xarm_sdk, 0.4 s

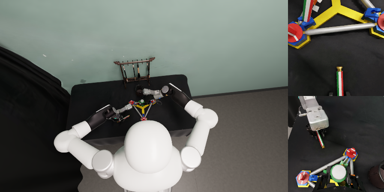R 481 8 168, -4 79 -61, 100 5 0, 34. L 386 204 23, 12 -22 -97, -89 -45 0, 29. Camera 0 -2 1267, 44 0 -90, -5 -100 -2
right.set_servo_cartesian([481.1, 8.1, 168.4, 179.6, -52.7, 93.1])
right.set_gripper_position(411)
left.set_servo_cartesian([385.8, 203.5, 23.5, -179.7, -14.6, -63.2])
left.set_gripper_position(354)

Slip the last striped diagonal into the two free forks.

right.set_servo_cartesian([480.9, 8.3, 168.5, 179.6, -52.7, 93.1])
right.set_gripper_position(0)
left.set_servo_cartesian([385.3, 200.8, 14.7, -180.1, -14.7, -63.1])
left.set_gripper_position(360)
